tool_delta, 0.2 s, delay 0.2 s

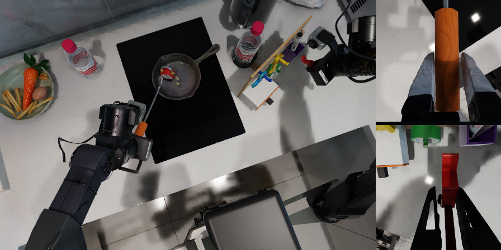R 349 741 281, -27 92 29, 73 0 68, 14. L -133 726 80, 8 96 26, 96 -1 -28, 22. Camera 906, 0 99 16, 100 0 0

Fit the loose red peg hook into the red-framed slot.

R529493496501503498486 L500500500500500500478
